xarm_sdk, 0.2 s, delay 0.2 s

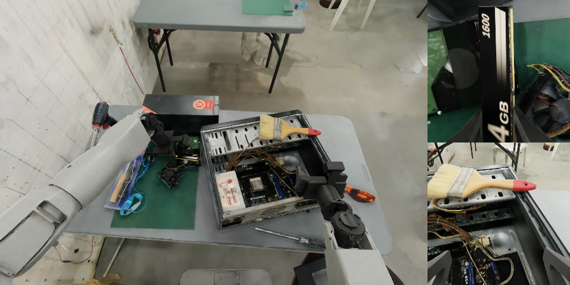R 441 -254 222, 92 -3 -39, -2 -100 2, 89. L 587 228 72, -6 -31 -95, -99 14 1, 30. Base. Head 0 58. Camera 160 59 839, 53 0 -85, 0 -100 -1
right.set_servo_cartesian([441.4, -253.9, 222.5, 176.6, -67.0, 2.1])
right.set_gripper_position(842)
left.set_servo_cartesian([587.4, 228.2, 71.7, 179.1, -18.5, -97.9])
left.set_gripper_position(284)
base.move(0.0, 0.0, 0.0)
head.move(0.0, 58.0)

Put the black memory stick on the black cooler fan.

right.set_servo_cartesian([441.4, -253.9, 222.3, 176.7, -66.9, 2.0])
left.set_servo_cartesian([564.3, 242.1, 71.4, 179.2, -18.9, -113.8])
left.set_gripper_position(190)
base.move(-0.1, -0.1, 0.0)
